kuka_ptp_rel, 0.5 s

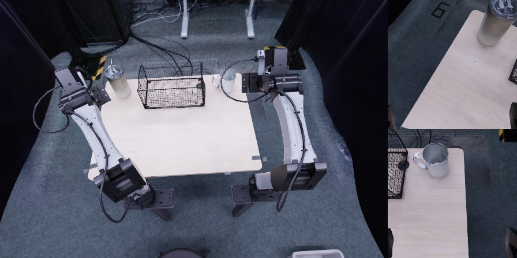R joints 0 76 89 -59 0 0, 347 -227 327, 70 0 -72, 1 -100 0, 97. L joints 30 77 89 -59 0 0, 307 407 316, 59 34 -74, 50 -87 1, 97. Camera -196 25 949, 49 0 -87, -5 -100 -2

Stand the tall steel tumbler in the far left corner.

R: GRIP(98.1)
L: PTP_REL {A1 0.01, A2 -0.09, A3 0.30, A4 -0.18, A5 0.00, A6 -0.21}
L: GRIP(98.2)
